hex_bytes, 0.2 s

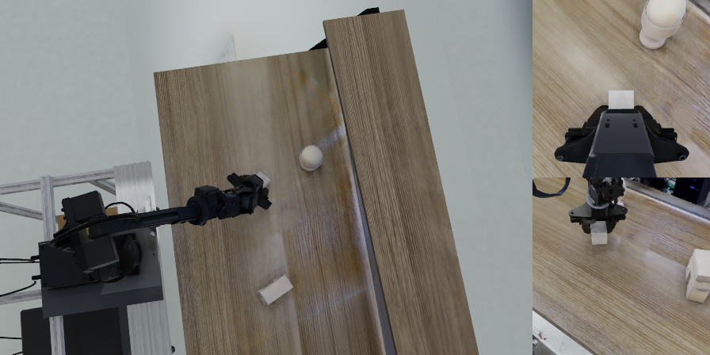R -19 1004 164, 27 90 33, 78 0 -63, 31. Camera 1045, 0 98 18, 100 0 0

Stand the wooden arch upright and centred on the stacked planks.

77E9C267D78C8348A79B6
